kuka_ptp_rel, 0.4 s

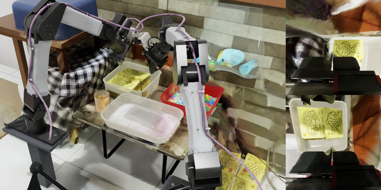R joints 36 139 132 -48 -26 -47, 441 78 100, 15 64 -75, 99 -4 16, 0. L joints -16 104 72 -16 -18 -7, 451 232 94, 70 13 -71, 3 -99 -15, 0. Camera -569 -419 721, 74 39 -55, 48 -88 1

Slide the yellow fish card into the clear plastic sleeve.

R: PTP_REL {A1 -0.01, A2 0.32, A3 0.77, A4 -0.82, A5 -0.02, A6 0.11}
